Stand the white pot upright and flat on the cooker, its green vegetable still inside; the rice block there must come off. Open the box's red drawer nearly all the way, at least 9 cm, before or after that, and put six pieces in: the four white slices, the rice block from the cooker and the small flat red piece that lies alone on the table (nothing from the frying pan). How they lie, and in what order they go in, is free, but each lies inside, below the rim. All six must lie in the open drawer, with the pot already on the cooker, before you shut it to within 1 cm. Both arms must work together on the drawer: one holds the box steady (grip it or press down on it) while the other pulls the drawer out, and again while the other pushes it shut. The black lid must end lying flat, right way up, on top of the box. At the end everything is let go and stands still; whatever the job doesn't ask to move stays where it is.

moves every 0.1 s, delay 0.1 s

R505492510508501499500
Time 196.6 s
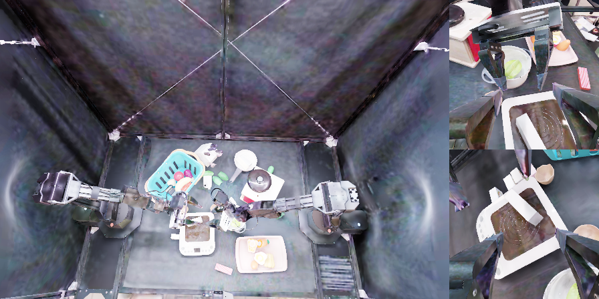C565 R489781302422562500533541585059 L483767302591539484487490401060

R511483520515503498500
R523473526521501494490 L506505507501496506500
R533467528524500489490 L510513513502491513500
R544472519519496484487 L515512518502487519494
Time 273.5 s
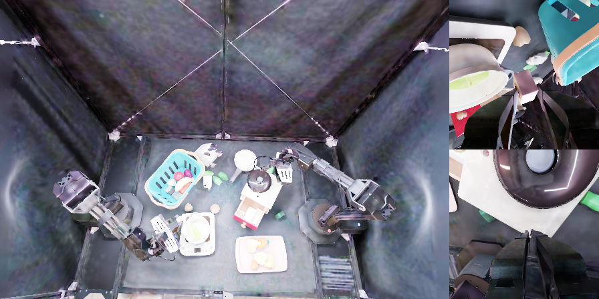C565 R567772341489597477501523597000 L466773301527573563445458573022

R500502500 L570492516485481492490
R499503500 L572495516484481492490
L574497515485482492490
L577497516484482492490
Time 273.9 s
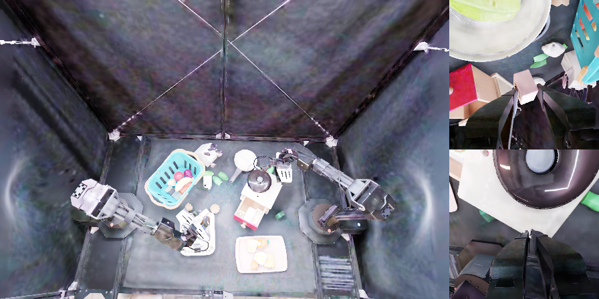C565 R567772341489597477501524597000 L488772305521581555429474565022

L578497516485483492490
L578495516485482491490
L576495517485482491490
L567500516486484492490
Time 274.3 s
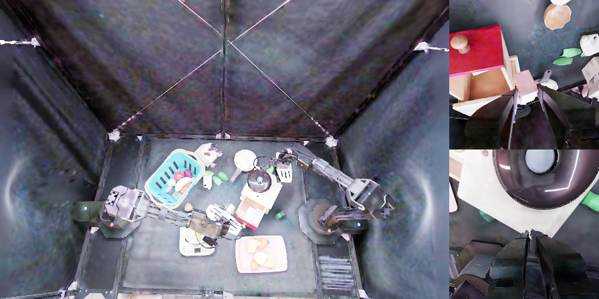C565 R566773341490597476501524597000 L519773310517588543413493549022

L559503514488487493490
L536513510493491495490
L516521505496495497490
L507519500498498497490
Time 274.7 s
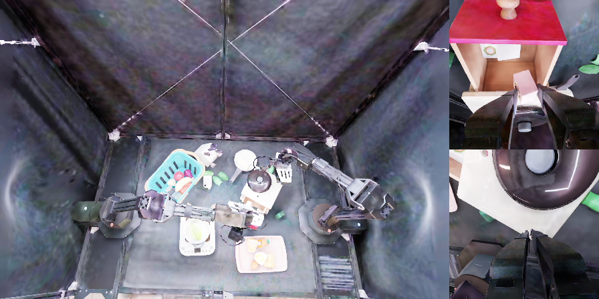C565 R566773341490597476501524597000 L533780314515592537408500539022

L504518500
L502509501499498498514
L501501502499498498507
L500494501499499498505
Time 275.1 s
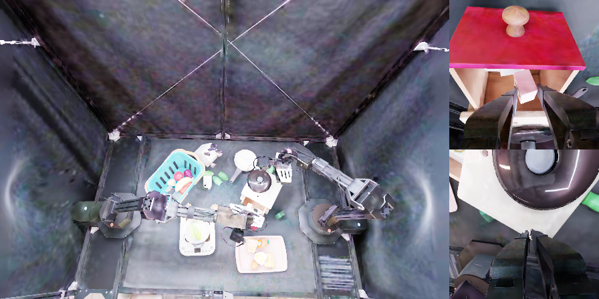C565 R566773341490597476501524597000 L534786313516592536408500539030

L501494502
L501493501
L501493501
L501493502
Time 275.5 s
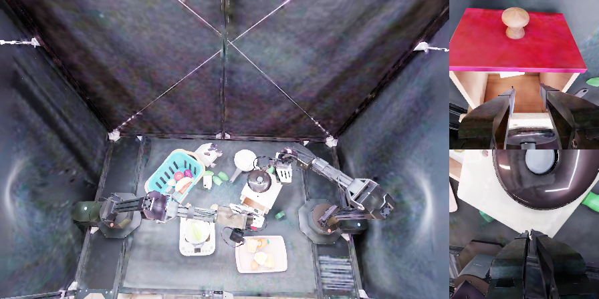C565 R566773341490597476501524597000 L534787313516592536408500539029

L501492502
L500493502
R501506500 L498473493499500497500
R501512502 L497451489499500496500
R500515503 L489449466506503494491
R501517503 L482456442513507493491
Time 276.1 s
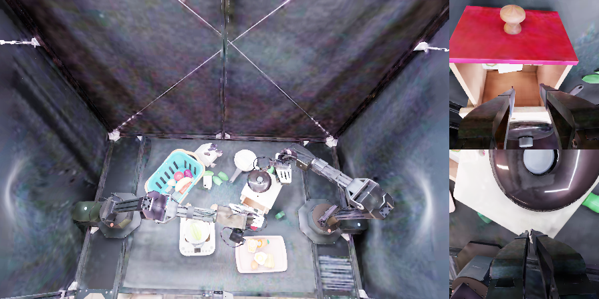C565 R567775341490597476501524597000 L533782312515591538407499538027

R500511502 L479486430515508493490
R501505500 L479509431513508494494
R501501500 L486528458508505496500
L493535482503501497500
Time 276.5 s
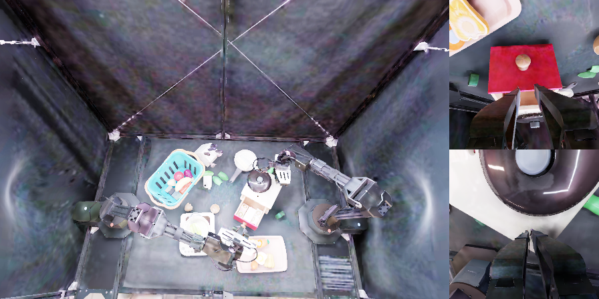C565 R567779341490597476501524597000 L525783287524583551412497547016

L499534500
L500534504
L501518503
L501506503
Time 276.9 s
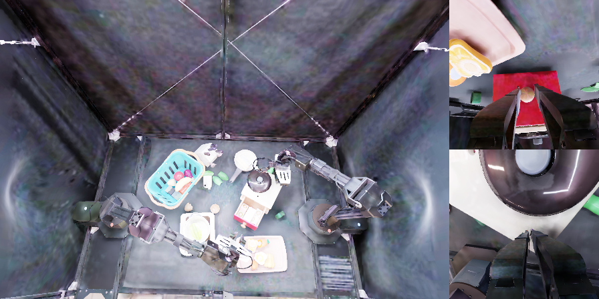C565 R567779341490597476501524597000 L524794287525582552412497547016

L501499502
L501498503
L500497503
L500498503
L501497503
L500497503
L501496503
L501496503
L501496503
L501497504
L501497503
L501496503
L501497503
L501497503
L501496502
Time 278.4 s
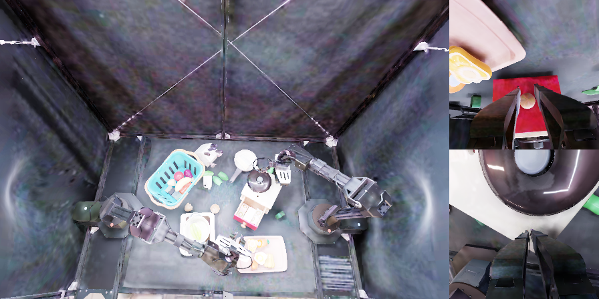C565 R567779341490597476501524597000 L524795287525582552412497547016

L500497502
L500497501
L500497501
L500497501
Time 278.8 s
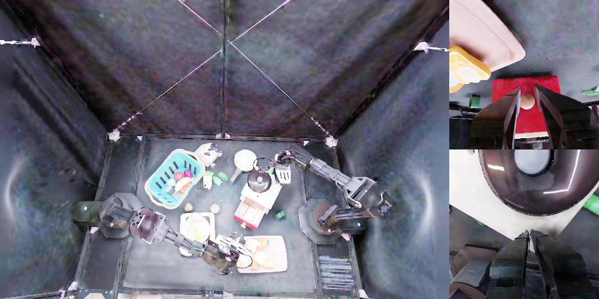C565 R567779341490597476501524597000 L524795287525582552411497546016

L500496501
L501496501
L500497501
L501496501
L501495500
R500502499 L500497502
L500496501
L501495500
L501496502
R500508499 L500496500
R500509499 L501495502
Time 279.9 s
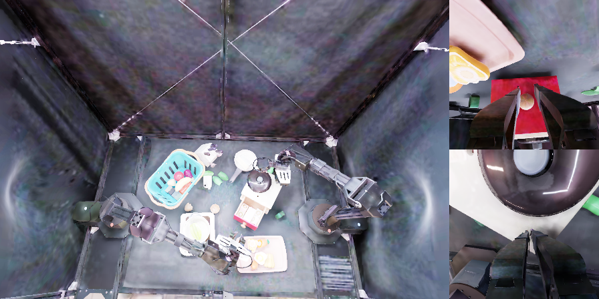C565 R567779341489597476501524597000 L524796287524582552411497546016

R501507499 L502494501
R500505499 L501495499
R500504500 L501496500
R501504500 L500497500
